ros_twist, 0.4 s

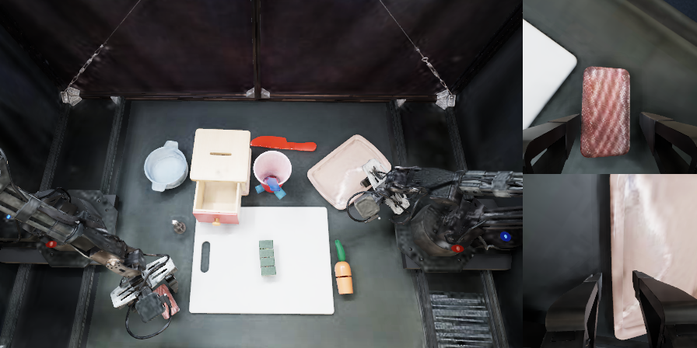R 127 -311 19, 24 20 -95, 73 61 31, 31. L -171 228 19, -36 -24 -90, -59 81 2, 61. Camera -208 -20 933, 38 1 -92, 1 -100 0

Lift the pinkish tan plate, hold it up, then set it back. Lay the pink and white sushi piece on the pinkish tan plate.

right_twist: {linear: {x: 0.000, y: 0.009, z: 0.002}, angular: {x: 0.01, y: -0.01, z: 0.03}}
right_gripper: {position: 0.030}
left_twist: {linear: {x: 0.006, y: 0.011, z: -0.010}, angular: {x: 0.02, y: -0.02, z: 0.00}}
left_gripper: {position: 0.061}
